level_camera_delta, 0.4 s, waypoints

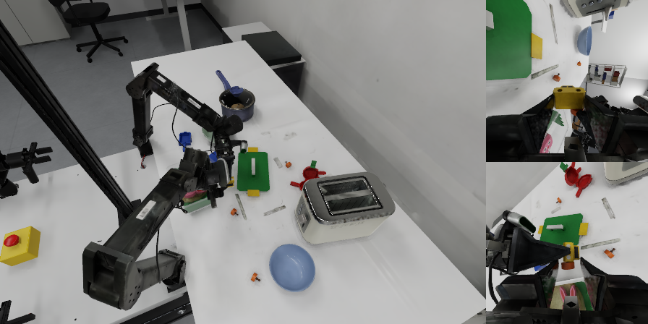R -68 682 469, 48 73 48, 18 46 -87, 37. L -52 697 492, 18 47 -86, 10 -88 -46, 54. Camera 798, 0 78 63, 100 0 0

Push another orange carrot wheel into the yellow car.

R480480470501498503502 L502500500500500499460
